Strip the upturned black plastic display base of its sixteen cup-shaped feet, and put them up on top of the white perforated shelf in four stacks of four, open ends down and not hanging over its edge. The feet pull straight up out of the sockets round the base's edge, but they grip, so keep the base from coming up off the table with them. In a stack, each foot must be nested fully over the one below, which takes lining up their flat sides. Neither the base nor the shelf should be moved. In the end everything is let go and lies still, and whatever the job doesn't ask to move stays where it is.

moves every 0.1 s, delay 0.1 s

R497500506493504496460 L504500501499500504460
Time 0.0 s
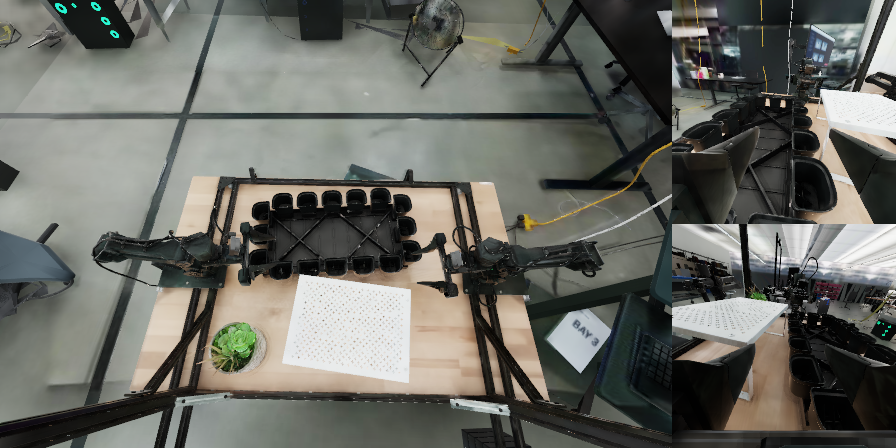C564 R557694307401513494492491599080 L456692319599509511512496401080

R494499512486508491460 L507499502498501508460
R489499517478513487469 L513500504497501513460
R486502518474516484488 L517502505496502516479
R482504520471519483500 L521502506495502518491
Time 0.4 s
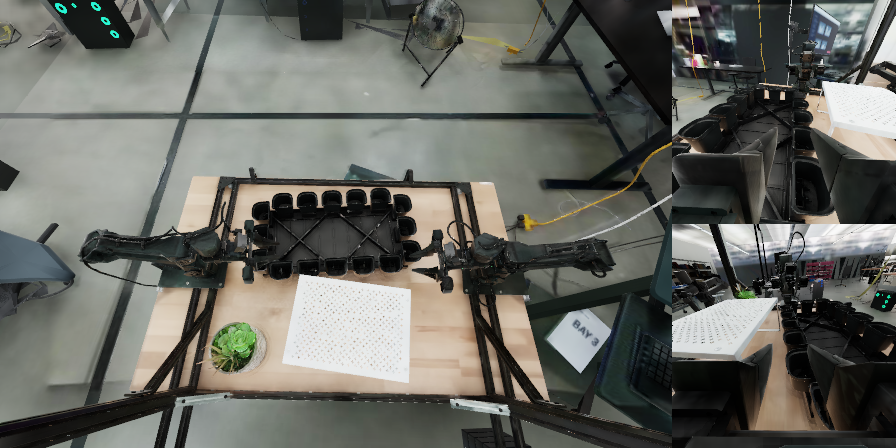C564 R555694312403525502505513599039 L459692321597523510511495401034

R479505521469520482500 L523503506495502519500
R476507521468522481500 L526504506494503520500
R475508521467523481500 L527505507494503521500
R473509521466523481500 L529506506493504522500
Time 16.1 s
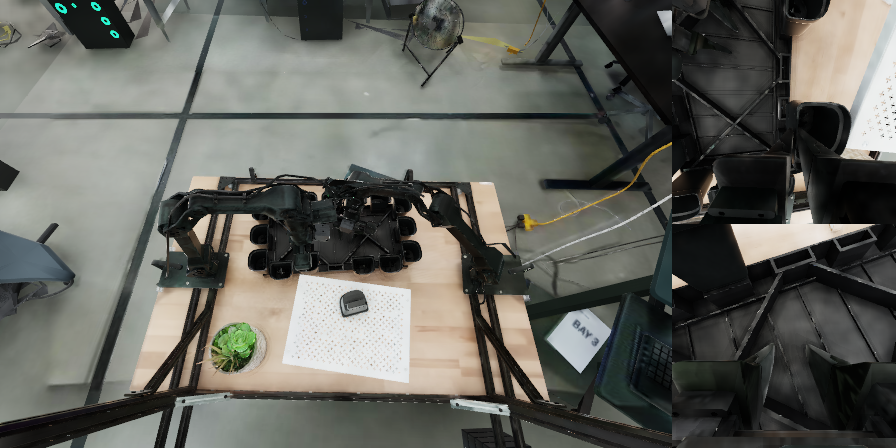C564 R509730344483585450405500532036 L480698319511597477508476403004

R502458491506497513500 L511470502486490486497
R503457486510496521500 L513471501483488484497
R505455483511495525500 L514472499481488483497
R506454480513495530500 L514472498480488482497
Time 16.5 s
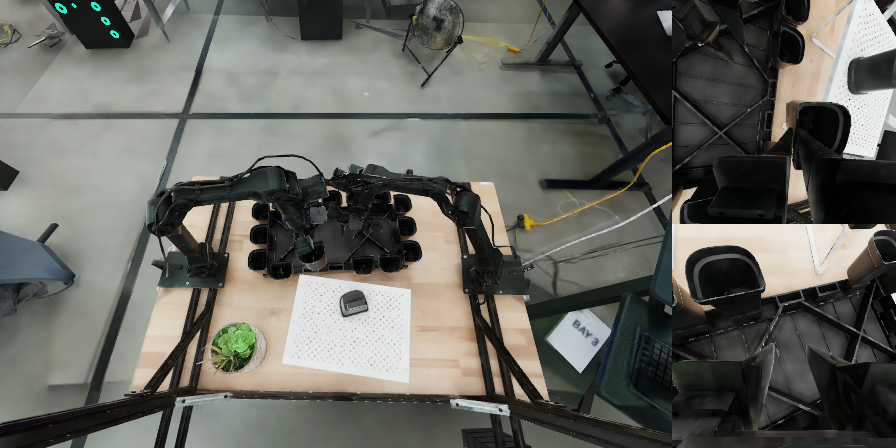C564 R510713340468585457406479527036 L485687321534586461516454413004

R507453478514496533500 L515473497479488482497
R508454476515496535500 L515474497478489483497
R510453475515496536500 L515474497478490484497
R511455474515496537500 L514474497478491484497
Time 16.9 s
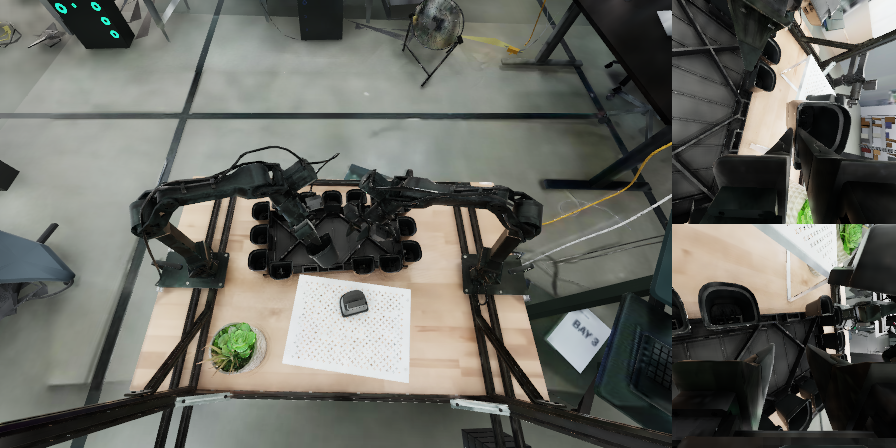C564 R512694330435570471425435512036 L491676320559561447516427434004

R512455473514496538500 L513475497478492484497
R512458475514497537500 L512478498479494486497
R512460476513497536500 L512479500480495488497
R511462477513497534500 L511480500482496490497
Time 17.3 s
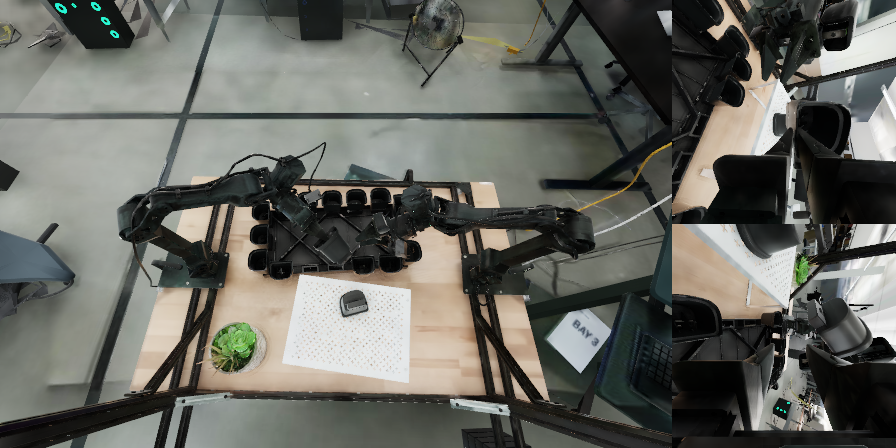C564 R516677320409535478467406491036 L496668319574531441507408461004

R511466478512498531500 L510482500484497490497
R509473483510499525500 L508486500487498492497
R507478486508499521500 L506489500490499493497
R504488493504500512500 L503494500494500497497
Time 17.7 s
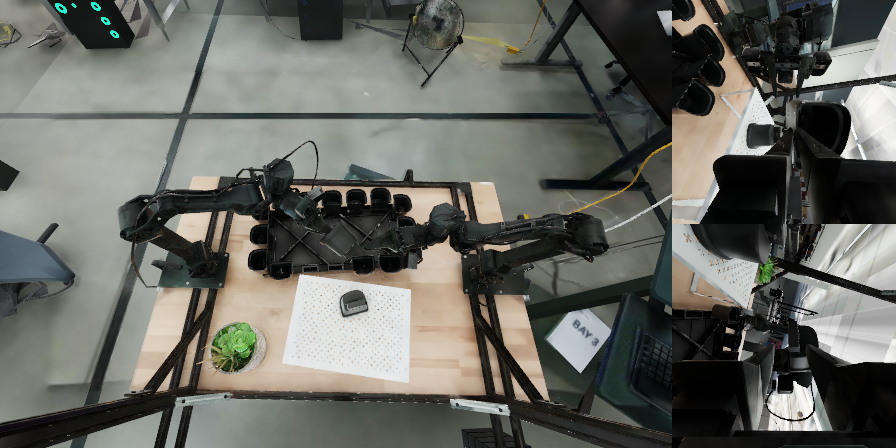C564 R520664311402501478505404473036 L500662320580509440498402482004

R502496498501500504500
hold
hold
L500498500
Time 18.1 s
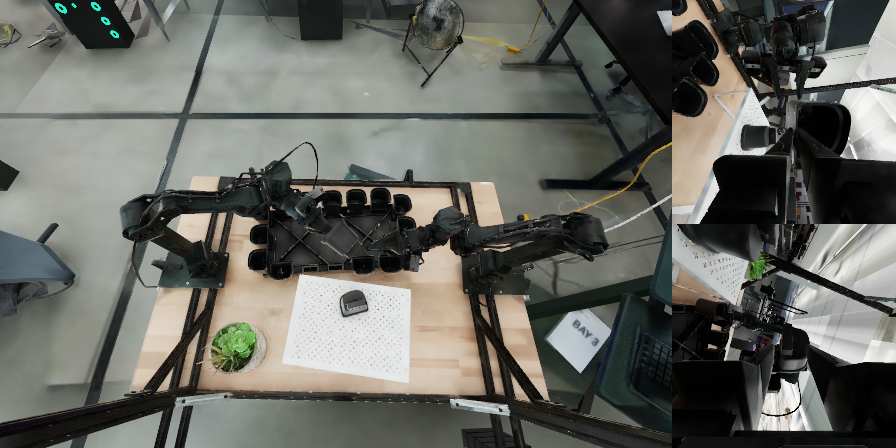C564 R520662310403495478512405471036 L500661320580506440496401485004

hold
hold
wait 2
R494500498
R488499497
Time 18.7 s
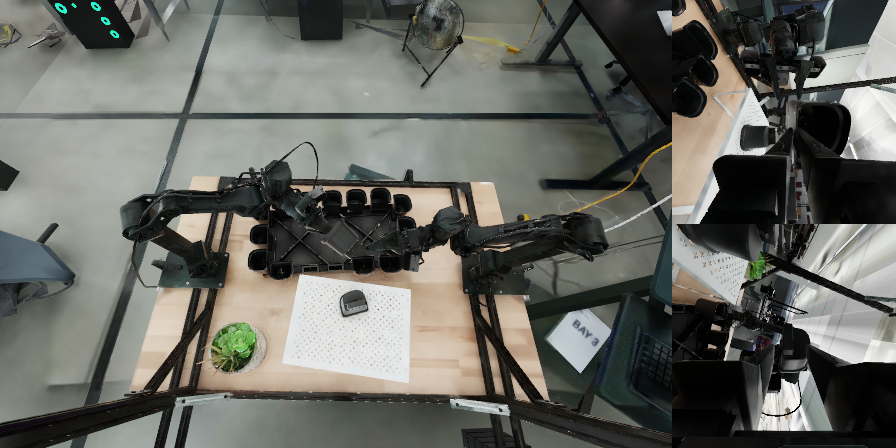C564 R520662310403495478512405471036 L500661320580506440496401485004

R481499495501499500500
R477499494
R481499495
R487499496
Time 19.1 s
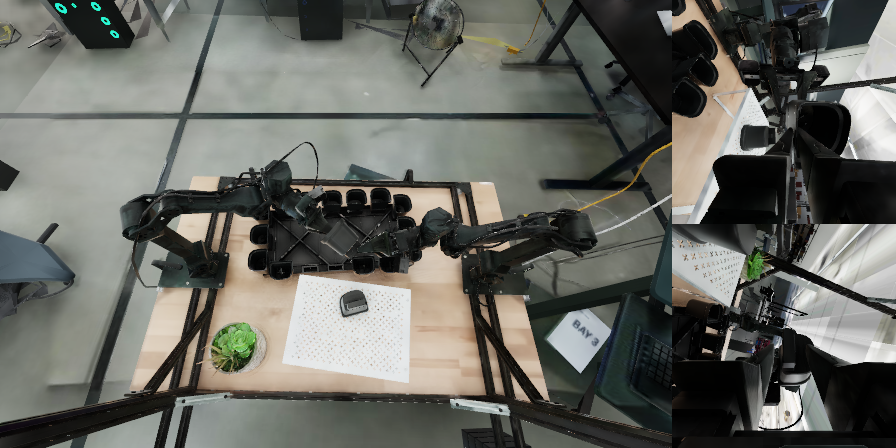C564 R512662308403495477512405470036 L500661320580506440496401485004

R493501498500500500464
R497501499500500500464
R499500500501500500477
R499500500501500500490
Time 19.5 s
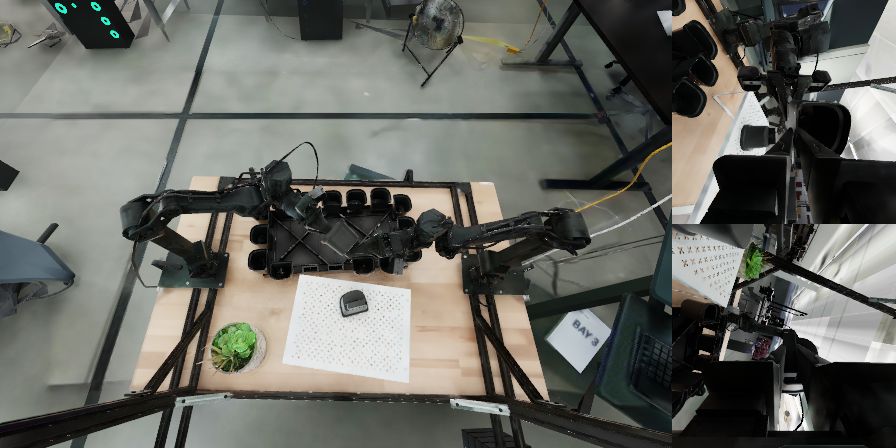C564 R510662308403495477512405470011 L500661320580506440496401485004

R499500500500500501490 L500499500500499500525
R500501500500500500490 L500499500500499500525
L498500501500500500519
R501500499 L495499503
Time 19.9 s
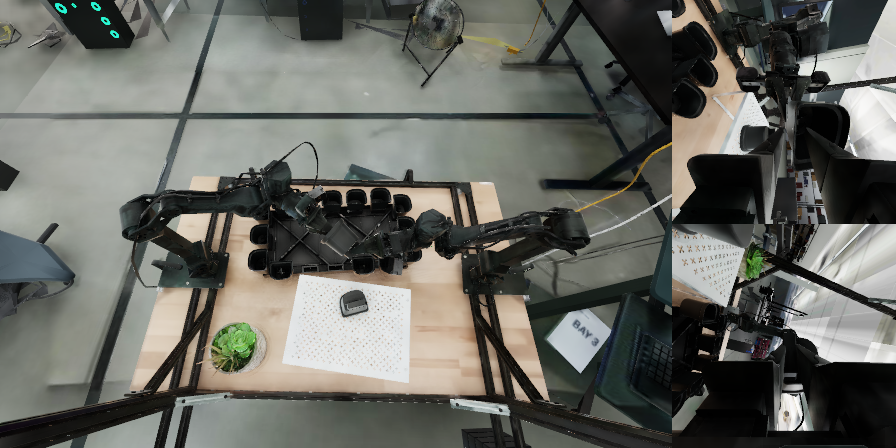C564 R510662308403495477512405470011 L500661320580506440496401485025

R503501497 L489497507
R506502496 L486496510
R505501493492502496490 L483505505505500503500
R503499491485503491490 L481513500510500506500
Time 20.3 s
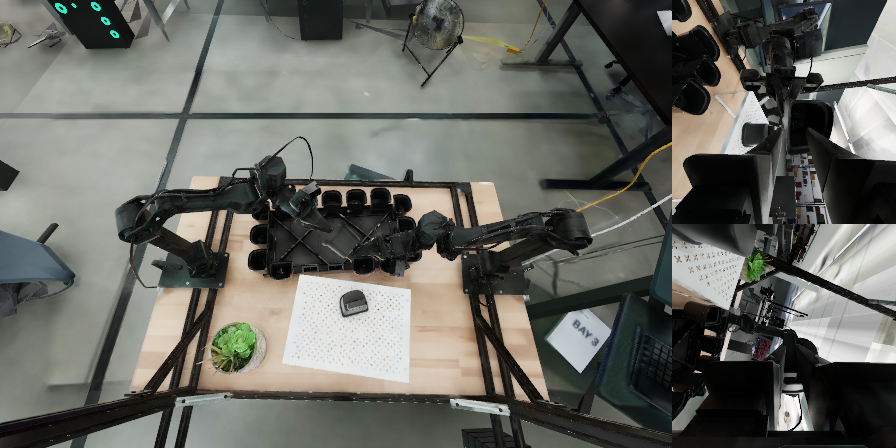C564 R511662306403495477512405471011 L496659323580506440496401484027

R501495487476505486490 L478523494516501509540
R501495486472506483490 L477528493520501510540
R501494483469508481490 L476533490524503513540
R501494483467509479490 L474537489525504515522
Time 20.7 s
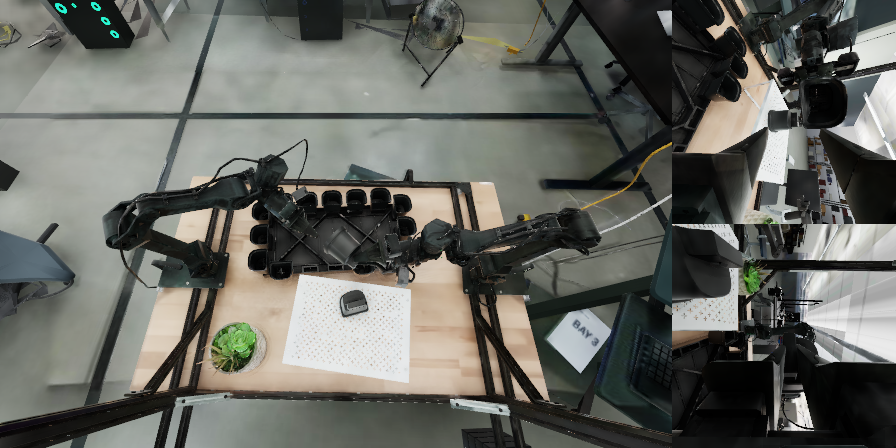C564 R511661301401507485492400503011 L487669321576529442507408462064

R500493481465510478490 L471540488526507518510
R500493481465510478490 L471541489528509519500
R501493480465511479490 L470540490529511521500
R501494479465511478490 L470540491529512522500
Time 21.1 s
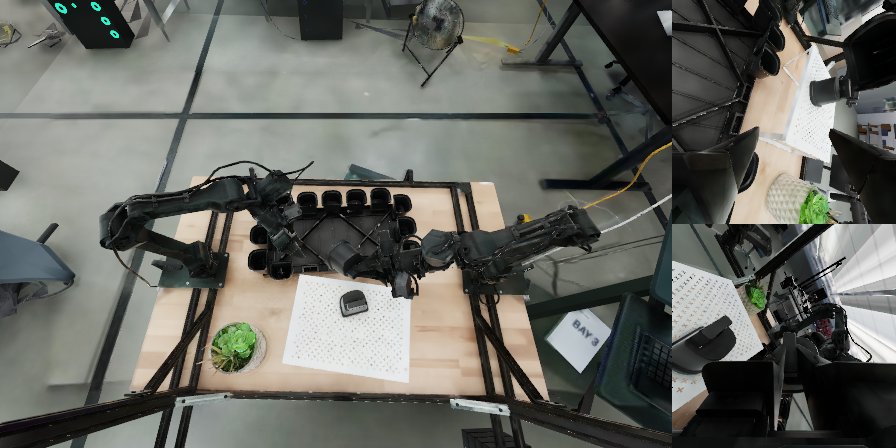C564 R511658293405528491471419551011 L476684316559566453519432429079

R501495478465511478490 L471538492528512522500
R501494479467512479490 L473537493527513521500
R501497480469511480490 L476533494524512520500
R502498481471511481490 L478531495523511519500
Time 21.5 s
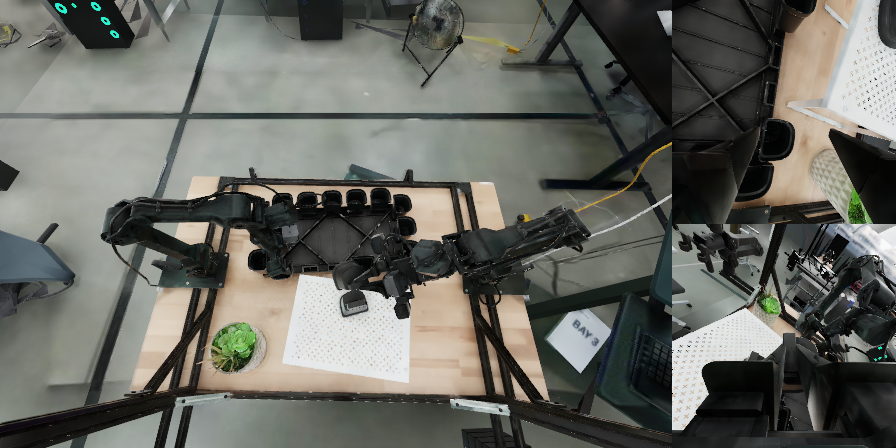C564 R511656285413549489467462586011 L465699312529593476518470406079

R502499484476509484490 L483525497520510516500
R501501487480508486490 L487520498517508513500
R500502492489504493490 L493510500509504507500
R500501497496501498490 L498503500503501502500
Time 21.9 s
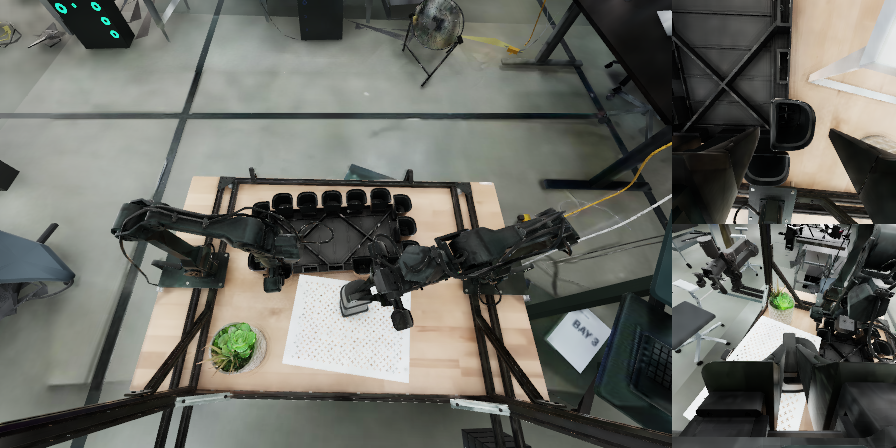C564 R512656280422560482475497597011 L458708311508600499507498400079

hold
hold
hold
hold
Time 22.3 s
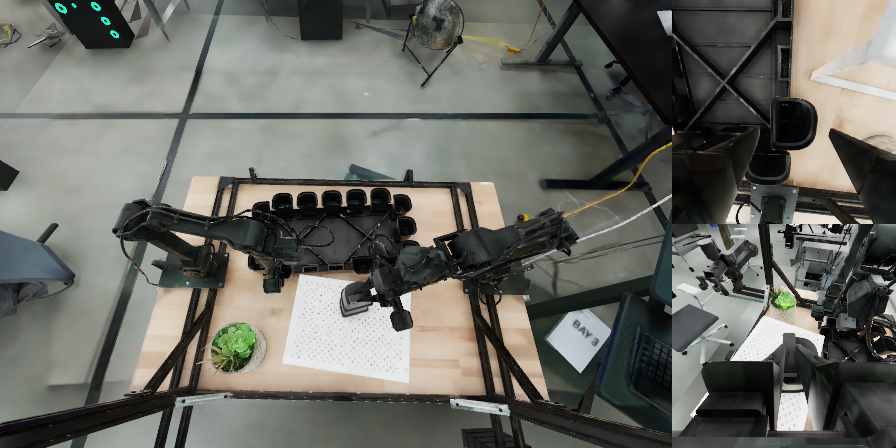C564 R511656279422560481475499597011 L458709311507600500507500400079

R500503500 L500504500
R500505501500500499490 L500509500
R499512500 L500516500
R499518500 L500520500
R499526499 L500517500
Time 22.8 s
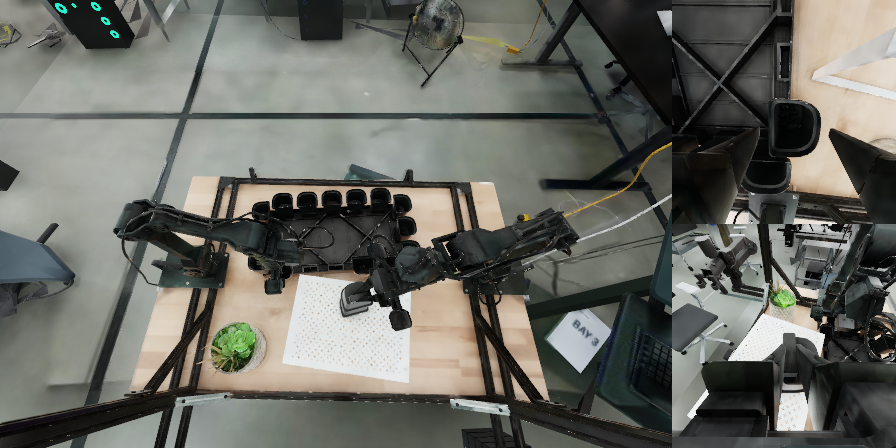C564 R511659280423561481476499597011 L458713311508600500507500400079

R499526500 L499514500
R499526500 L499508500500501501467
R499524500 L499504500500501501467
R499517499 L500501500500500500478
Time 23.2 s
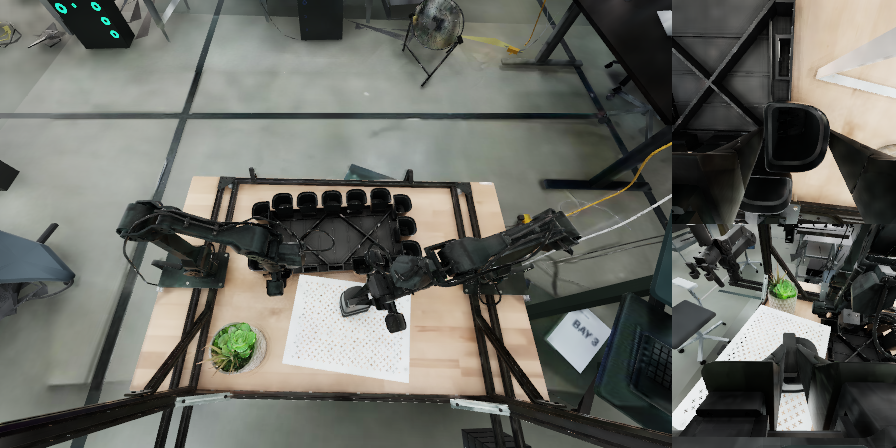C564 R511669279423561481476499597011 L458718311507600500507500400065

R500511500 L500500500500500500486
R500504500500500500526 L500500500500500500486
R500502500500500500526 L499500500500500500486
R500500500500500500521
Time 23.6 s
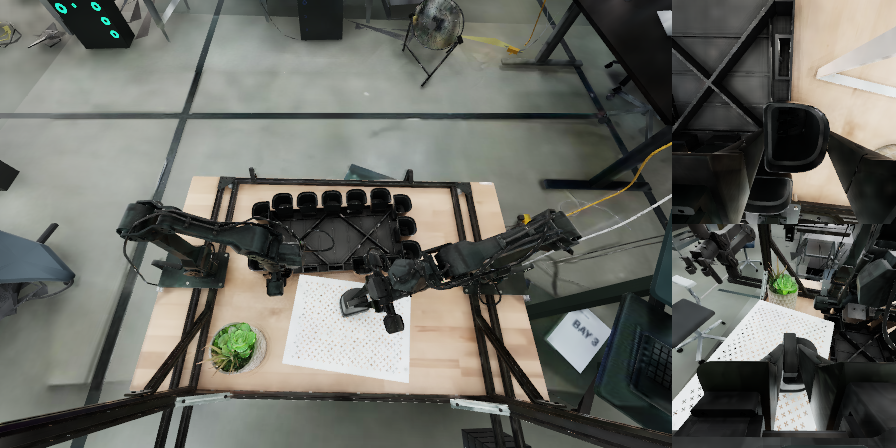C564 R511673279423561481476499597024 L458718311507600500507500400061

L500501500
hold
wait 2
R503494500
R506488502
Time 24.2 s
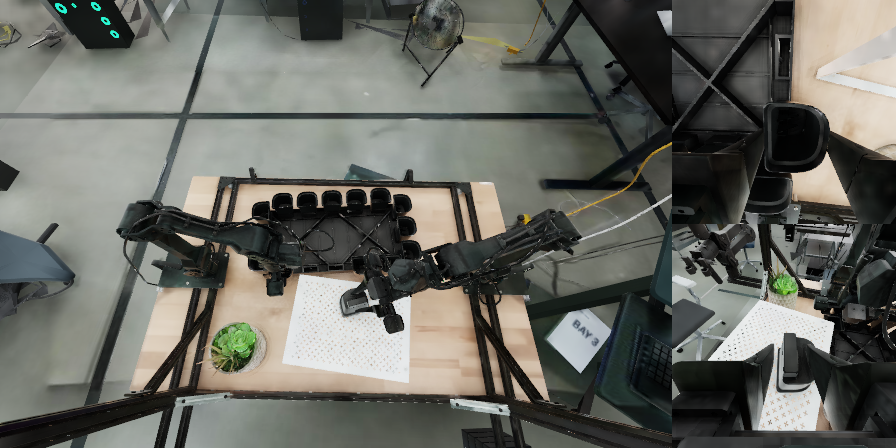C564 R511673280423561481476499597036 L458718311507600500507500400061

R510479504
R513473504
R505482516500500497500
R496493528500500494500
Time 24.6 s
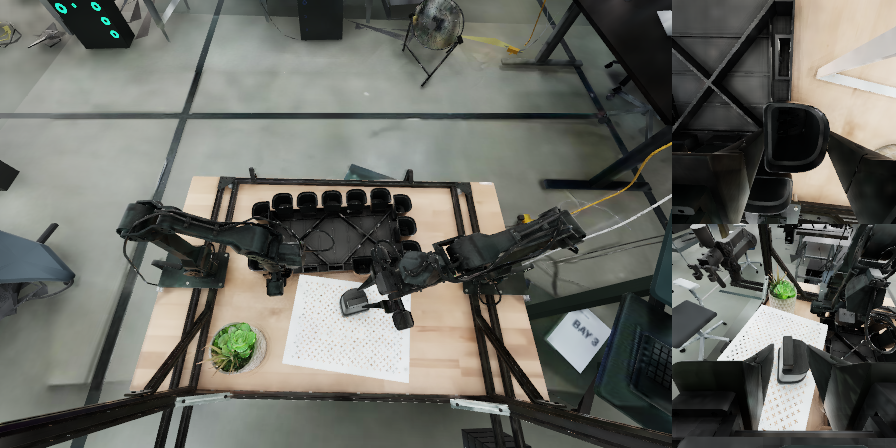C564 R515665281423561481476499597036 L458718311507600500507500400061

R487511540501500491500
R482523545502500489500
R478537549502500487500
R476545549502499486500
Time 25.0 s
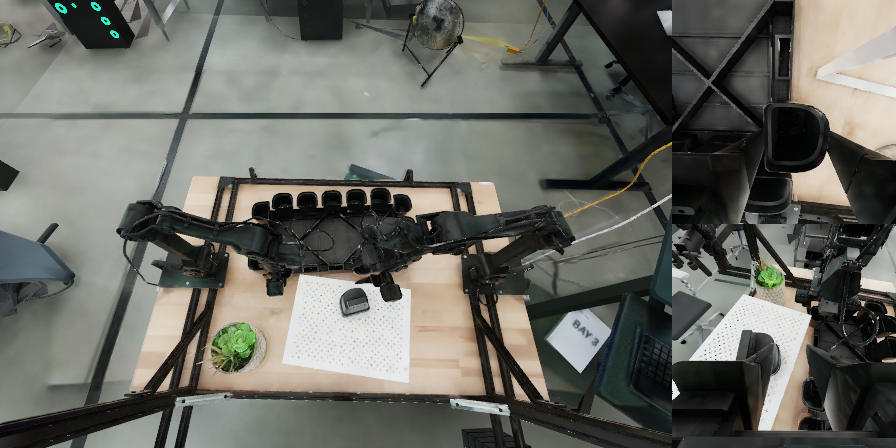C564 R510670298432571482476502597036 L458718311507600500507500400061

R476552546503499485500
R476553544503500486500
R477556540504500487500
R477559537505500488500
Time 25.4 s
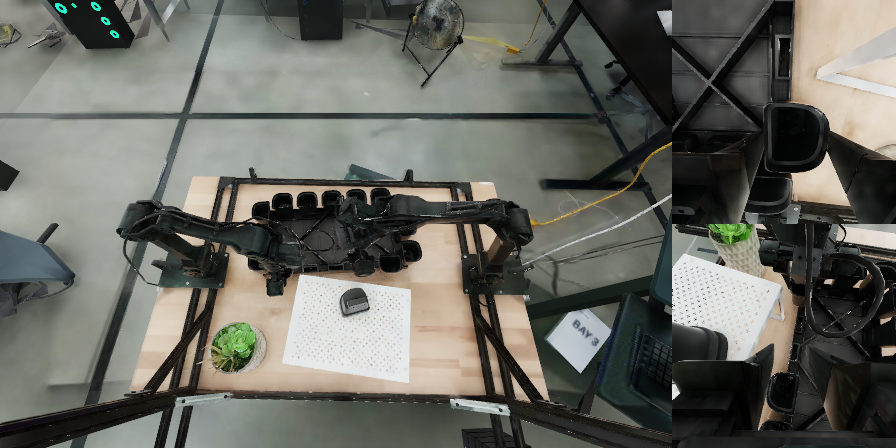C564 R502690316447583484477504597036 L458718311507600500507500400061

R478561534505501489500
R478562532505501490500
R481560527504501492500
R483558524504501494500
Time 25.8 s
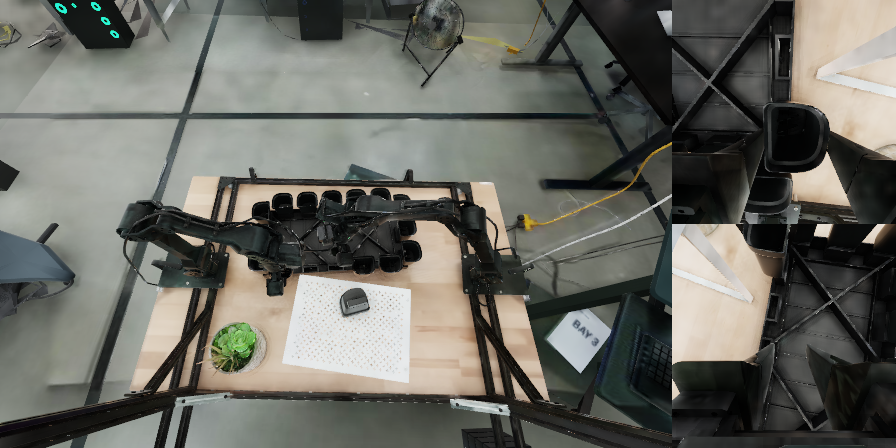C564 R493718332462592490478502598036 L458718311507600500507500400061

R491545513503501497500
R497534504
R500521499
R500514500
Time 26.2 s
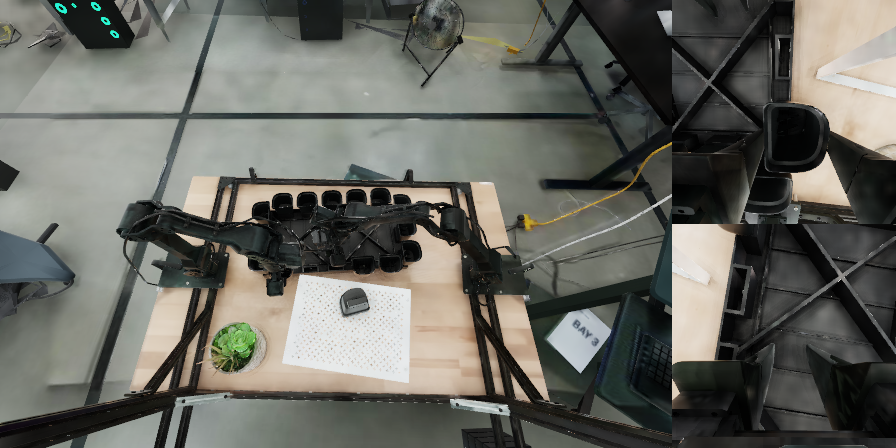C564 R491732335464593492479500598036 L458718311507600500507500400061

R502510500499500499500
R503510500499500498500
R506513499499500496500 L500499500
R509516499500500495500 L501499500
